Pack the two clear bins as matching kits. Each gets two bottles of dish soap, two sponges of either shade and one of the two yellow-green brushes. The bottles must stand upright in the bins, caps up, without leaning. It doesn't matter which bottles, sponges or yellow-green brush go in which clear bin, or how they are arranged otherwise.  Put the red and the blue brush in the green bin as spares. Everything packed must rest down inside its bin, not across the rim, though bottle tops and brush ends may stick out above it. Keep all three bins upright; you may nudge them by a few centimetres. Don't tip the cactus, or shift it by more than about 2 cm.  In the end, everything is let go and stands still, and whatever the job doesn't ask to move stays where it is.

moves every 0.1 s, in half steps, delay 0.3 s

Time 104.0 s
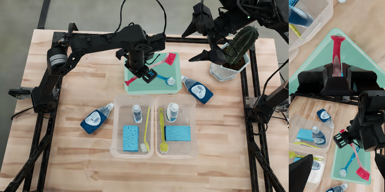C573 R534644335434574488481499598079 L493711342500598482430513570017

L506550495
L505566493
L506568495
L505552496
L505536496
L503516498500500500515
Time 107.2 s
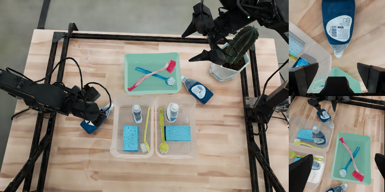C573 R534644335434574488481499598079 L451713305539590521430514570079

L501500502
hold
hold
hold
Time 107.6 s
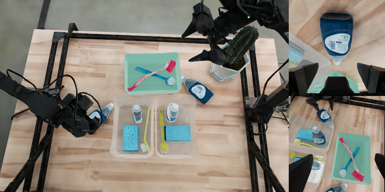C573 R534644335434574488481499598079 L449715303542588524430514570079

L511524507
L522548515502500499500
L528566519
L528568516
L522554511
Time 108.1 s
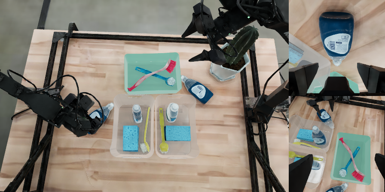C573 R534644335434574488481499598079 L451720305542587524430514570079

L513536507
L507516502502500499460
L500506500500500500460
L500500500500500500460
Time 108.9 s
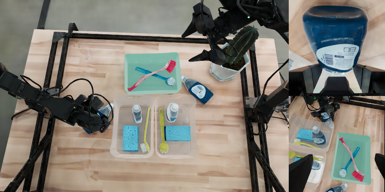C573 R534644335434574488481499598079 L456731307543587525430514570061

hold
hold
hold
L492496512500510500490
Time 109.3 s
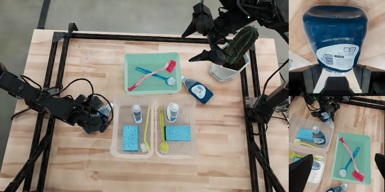C573 R534644335434574488481499598079 L455731307542587525430514570061

L480490523500520500490
L469494532503530500490
L467498536503534500490
L466500537501536502490
L469498535500536500490
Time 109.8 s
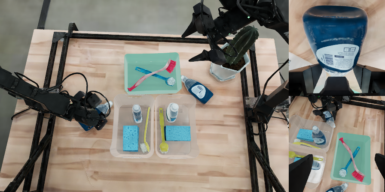C573 R534644335434574488481499598079 L452729311545587520438514577061

L468500533500536500490
L465500533502536499490
L470504526502532499490
L475510523500528500490
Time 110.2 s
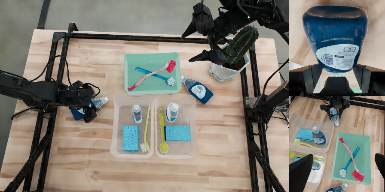C573 R534644335434574488481499598079 L446729318549587508459514590061

L487508513500516500520
L497502502500506500520
L502500499500500500518
hold
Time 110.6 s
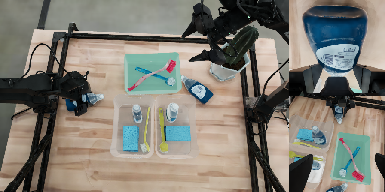C573 R534644335434574488481499598079 L441730323550587498478515596062

hold
hold
hold
hold
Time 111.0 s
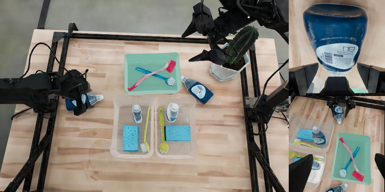C573 R534644335434574488481499598079 L441730323550587499477514596079

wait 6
L491480502
L481460502
L490462503499500508500
L498474501498502514500
L520472502500504533492
L531468504503504552492
L541478506497504564481
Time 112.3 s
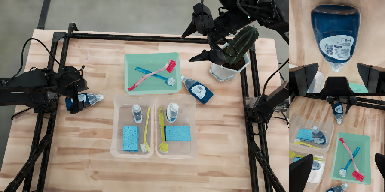C573 R534644335434574488481499598079 L440723323547588498477514596079

L539494510491504569485
L529506508491504556491
L518508506494502538500
L507508502496500518500
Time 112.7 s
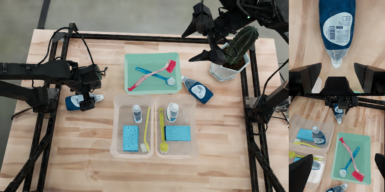C573 R534644335434574488481499598079 L447720324506600495475507597059

L504502502
hold
hold
hold
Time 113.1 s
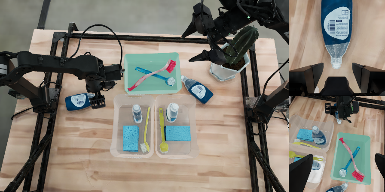C573 R534644335434574488481499598079 L449722325489599491475506597058

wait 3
L501528494500500503500
L500558490497500505500
L497560492
L496546495
L499524498500500500460
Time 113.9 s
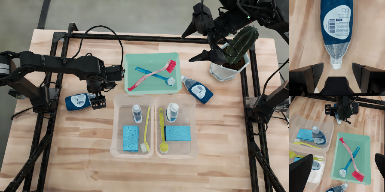C573 R534644335434574488481499598079 L449727324487599491475506597058

L496508498500500500460
L499500498500500500460
L500500500500500500474
L500500500500500500474
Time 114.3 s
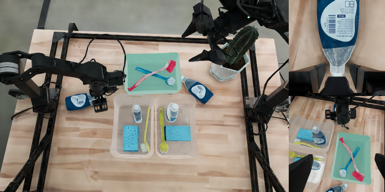C573 R534644335434574488481499598079 L449733324487599490475506597027

L500500500500500500474
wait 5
L504472499498502491490
L510446497498502484490
L526422484497502461490
L537412476496502444490
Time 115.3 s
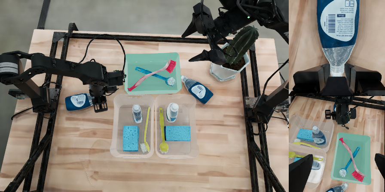C573 R534644335434574488481499598079 L449731324489599490475507597027

L544408468496502434490
L545408464497500436490
L546406461500500436490
L544404462500500436490
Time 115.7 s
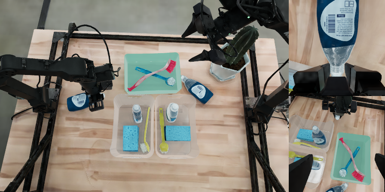C573 R534644335434574488481499598079 L456714320522597488481516597027

L545402464500502439490
L545402464498504440490
L548398467498506440490
L548400470501506440490
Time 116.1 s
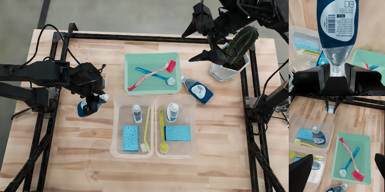C573 R534644335434574488481499598079 L465695312561578488490523597027

L543410474513508436490
L538420477522506431490
L534454488526502439490
L530484499526498449490
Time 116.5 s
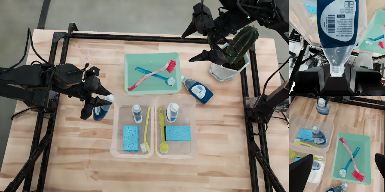C573 R534644335434574488481499598079 L475676306587547486504522598027

L522508505518496468490
L518516506508498481490
L511510504501498492490
L504504502
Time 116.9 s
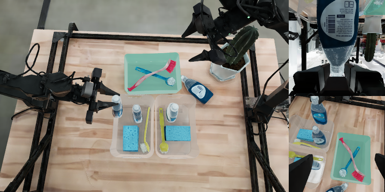C573 R534644335434574488481499598079 L481671305598515491509501600027

hold
hold
hold
hold
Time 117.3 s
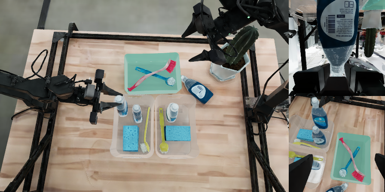C573 R534644335434574488481499598079 L482673305599512491509500600027

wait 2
L500530500
L502558499
L500580500501500502490
L500580500
L500574500
L500566500
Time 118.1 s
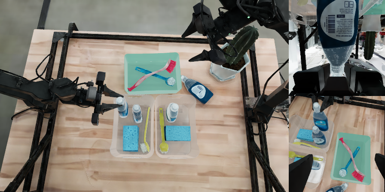C573 R534644335434574488481499598079 L482682305599512491509500600027

L500548500
L500532500
L500514500500502500524
L498504501501500502524
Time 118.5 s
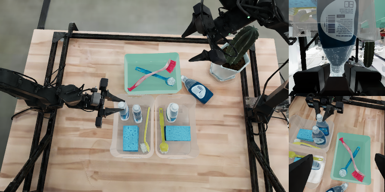C573 R534644335434574488481499598079 L482695305599512491509500600027

L498500501500500500521
hold
hold
hold
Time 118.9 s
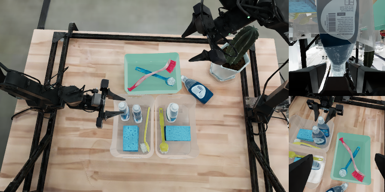C573 R534644335434574488481499598079 L482697305599512491509500600049

hold
hold
hold
hold
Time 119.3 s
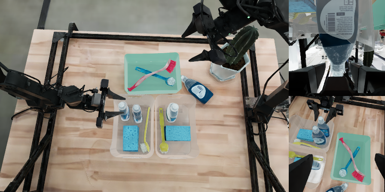C573 R534644335434574488481499598079 L482696305599512491509500600050

hold
R512516493513490500500 L488488502
R524532489528480500500 L476476501
R536556484548466500500 L472466504499500506500
R543570486562460497500 L475460504500500510500
R546580487568456492500 L486446511501498514530
R546580487569456491500 L494438518501496517530
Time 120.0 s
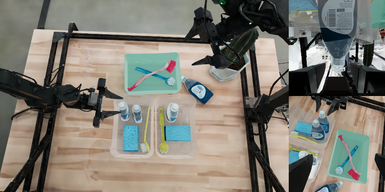C573 R539650333435575493469482593079 L478692306599513491509500600050

R547582486567454488500 L493440521501496514519
R546580484564452485500 L489450519502498512500
R546580481562452482500 L492472509
R546578481562452482500 L497490502
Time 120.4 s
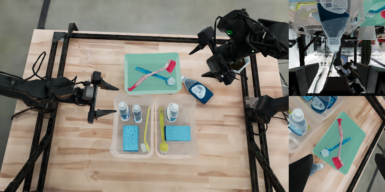C573 R548666331439579509441447561079 L476682309597524493507500600079

R546580481559450478500
R546580481557450475500
R546584481556452474500
R546584481556454474500
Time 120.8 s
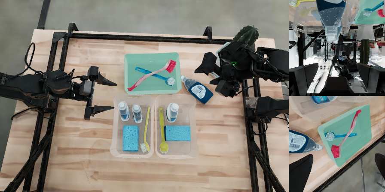C573 R557682327444580523420441512079 L475678310596526493507500600079

R545584480556454471500
R545584482554456468500
R542580485554454465500
R538576490555452464500
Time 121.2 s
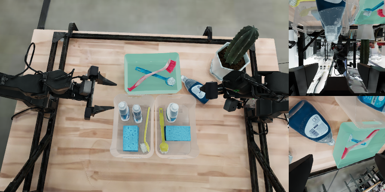C573 R566698323450579536415462463079 L475678310596526493507500600079

R528556493543462471500
R520538497531472478500
R509518498515486490500
R503506500505496496500
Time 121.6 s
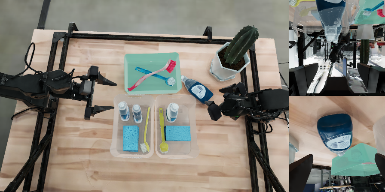C573 R573712321455575548428501431079 L475678310596526493507500600079

hold
hold
hold
hold
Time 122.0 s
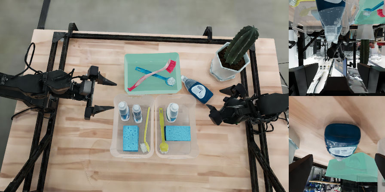C573 R574714320456574550432508428079 L475678310596526493507500600079

R493518508501500502500
R487534516
R482548522
R480554523501500502500
R482550522
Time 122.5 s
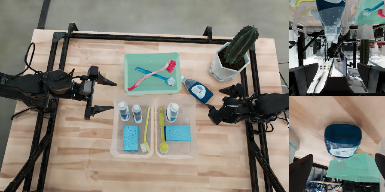C573 R573717322455573551431508428079 L475678310596526493507500600079

R486542518
R490528513
R493520508
R497510502500500500460
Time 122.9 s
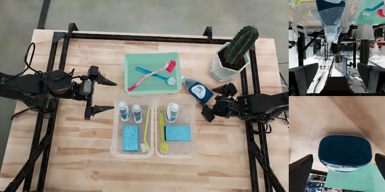C573 R569727326455573551431507428079 L475678310596526493507500600079

R500504500500500500460
R502502499500500500460
R502500499500500500460
R501500502502500499460
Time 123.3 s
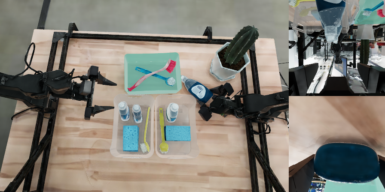C573 R568729327454573551431507428069 L475678310596526493507500600079

hold
hold
hold
hold
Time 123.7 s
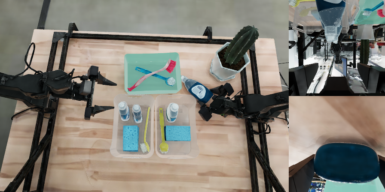C573 R568729327455573552431508428069 L475678310596526493507500600079

R508498481499508498490
R516494462499516498490
R520492448498522501490
R522494444500524503490
R524494443501526502490
R526496443501528502490
R526496443501528502490
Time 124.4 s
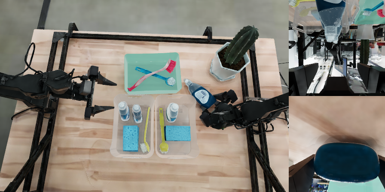C573 R572729318462574556422508437069 L475678310596526493507500600079

R528496445503528500490
R529496446502528499490
R528498445500528500490
R529498446498528501490
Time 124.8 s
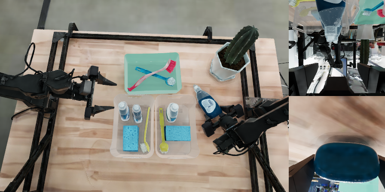C573 R578728306474573564411508454069 L475678310596526493507500600079

R529500446501528502490
R528504452501526502490
R526506456500524500490
R516504475498514501514
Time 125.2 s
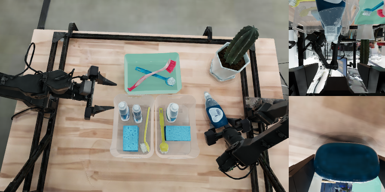C573 R584728295487572568404509472069 L475678310596526493507500600079

R505502491500504500511
R500500500500500500510
hold
hold
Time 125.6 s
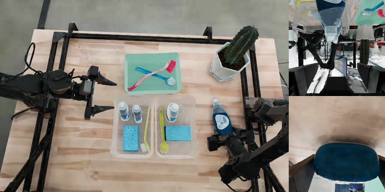C573 R587729289494572569402508483077 L475678310596526493507500600079

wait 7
R501476492497506505500
R500454484493512508500
R500446497482532522500
R499448518472550535500
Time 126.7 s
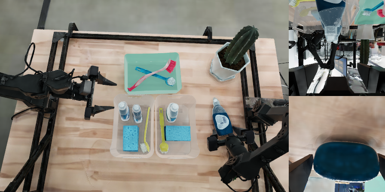C573 R587728289494573568402508483078 L475678310596526493507500600079

R499462537468568543500
R497472548471574544500
R496482549474580541500
R493486546474584538500
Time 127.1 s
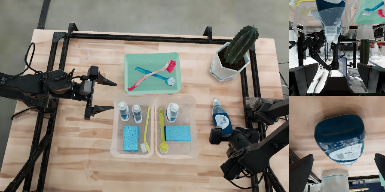C573 R587717291497582557402486515078 L475678310596526493507500600079

R494492541475588536493
R493494536475590533493
R492498529476592527489
R494500525476594524493
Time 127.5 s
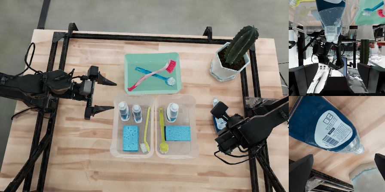C573 R586715300503591541434471569077 L475678310596526493507500600079

R496502521478596520489
R496502518478598517492
R498504520477598513494
R499506521477600510500
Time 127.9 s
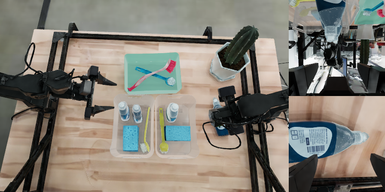C573 R585715305508597522496478597064 L475678310596526493507500600079

R496508521475600504500
R496510521476598501500
R491514520475594494500
R486518521473592488500
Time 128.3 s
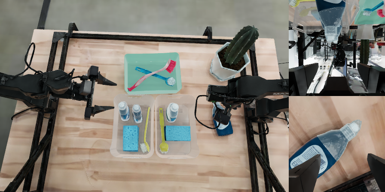C573 R583716310509600501562493578059 L475678310596526493507500600079

R485514517479574486500
R487512513484554487500
R494506505491526492500
R497502502496508498500
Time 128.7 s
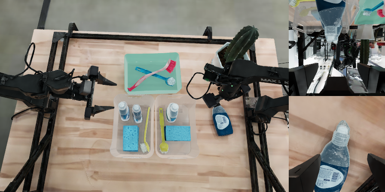C573 R580718314509597478596498528059 L475678310596526493507500600079

hold
hold
hold
R500530500
